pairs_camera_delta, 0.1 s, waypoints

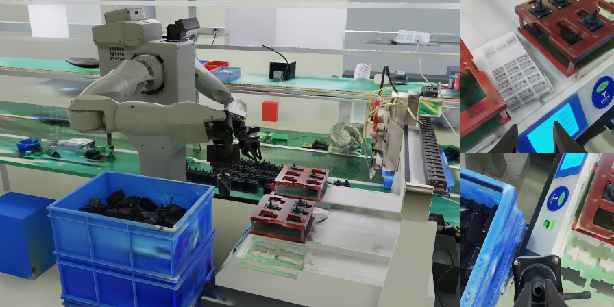R -21 53 1422, 0 64 77, 100 -2 2, 10. L 116 19 1871, 46 74 -49, -84 18 -51, 27. Camera 1017, 0 -94 -34

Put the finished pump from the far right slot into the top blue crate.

R: position x=-70 y=+1 z=-23 rotation rx=-0.9 ry=-5.2 rz=-1.5 grip=-10 | L: position x=-7 y=-10 z=+34 rotation rx=-0.4 ry=-7.9 rz=-2.1 grip=+1
